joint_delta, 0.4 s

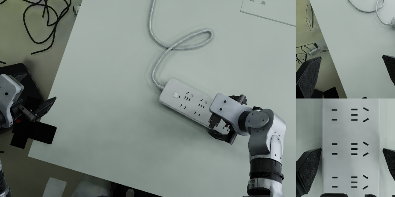R joints -42 -32 26 43 -10 6 64, 307 -137 23, 11 50 -86, 98 -22 0, 82. L joints 5 27 43 -28 4 50 -72, 233 272 155, 75 -33 -57, -38 -92 3, 82. Camera 140 -5 915, 18 5 -98, 29 -96 0

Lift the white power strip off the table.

R495509506526496481495500
